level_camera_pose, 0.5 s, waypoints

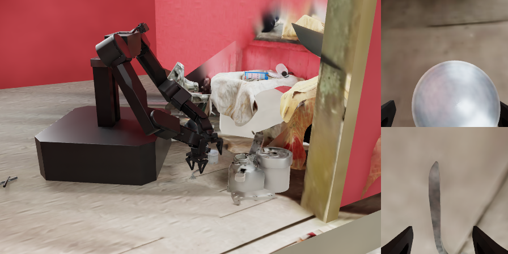R 34 859 1687, 0 100 -1, 75 -1 -66, 60. L 128 837 1836, 26 78 -56, -91 0 -42, 99. Camera 877, 0 34 94, 100 0 0
R508715672500600499575499434060 L532709709526578444409500458099

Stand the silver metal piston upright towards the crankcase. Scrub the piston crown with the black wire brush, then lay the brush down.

R509714675500600500576500434060 L531709706526578443409500458099
